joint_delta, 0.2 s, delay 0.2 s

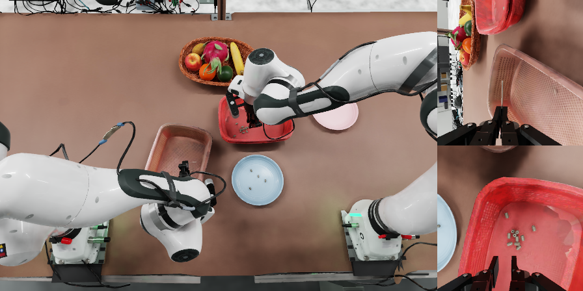R joints 11 24 37 -120 -14 134 -48, 360 -104 91, -11 0 -99, 96 27 -11, 21. L joints -78 6 -15 -146 67 115 -61, 179 139 137, 82 9 -57, -57 -6 -82, 4. Camera -89 23 1049, 35 0 -94, -1 -100 0

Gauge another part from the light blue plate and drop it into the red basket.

R442379593371551534315500 L500500500500500500500496
